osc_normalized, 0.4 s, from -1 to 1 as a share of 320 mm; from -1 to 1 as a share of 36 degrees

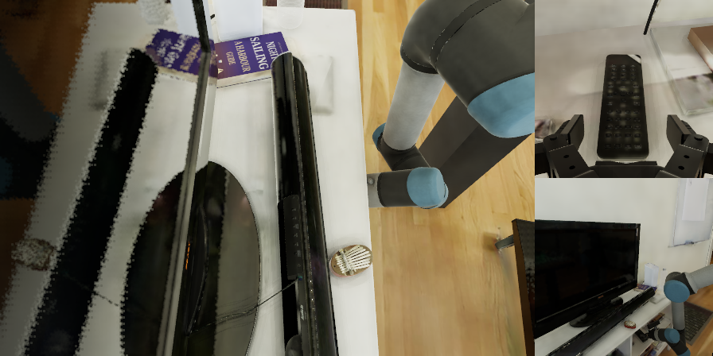R 463 231 -236, 77 -17 -61, -21 -98 1, 72. Camera 535 595 542, 4 -46 -89, -100 -7 -1

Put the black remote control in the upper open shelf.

[0.001, -0.001, 0.001, 0.000, 0.000, 0.000, -0.70]
